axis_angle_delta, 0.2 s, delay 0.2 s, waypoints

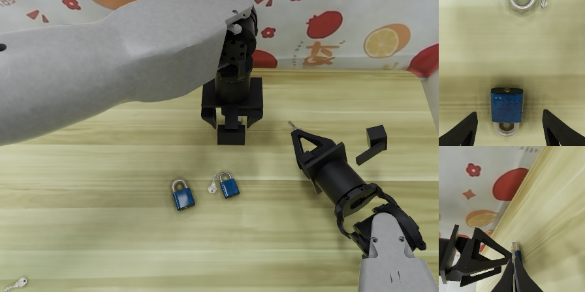R 507 -186 70, 87 42 -27, -10 -39 -92, 1. L 550 -67 38, -11 -1 -99, 1 100 -1, 60. Camera 242 -56 561, 44 2 -90, 3 -100 -1

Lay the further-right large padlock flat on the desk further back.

right position: 0.0 0.0 0.0; rotation: 0.54 -0.55 0.63 0.6; gripper: 0.0
left position: 0.3 -0.1 -0.1; rotation: -0.06 -0.86 0.51 0.9; gripper: 6.1
